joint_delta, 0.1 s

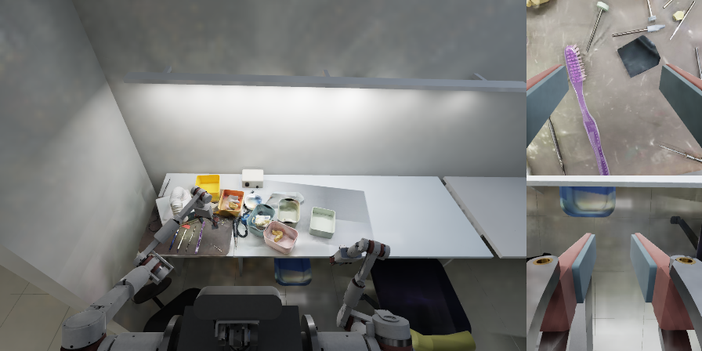R joints 123 -83 -72 -119 3 140 -18, 398 -406 131, 24 1 -97, 2 -100 -1, 29. L joints -135 -88 131 -68 -28 96 -23, 663 231 42, 10 -5 -99, -25 -97 2, 71. Camera -105 -30 1217, 70 -3 -72, -1 -100 3

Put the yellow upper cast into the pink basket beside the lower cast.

R500500500500500500500501 L436497544620448422541501
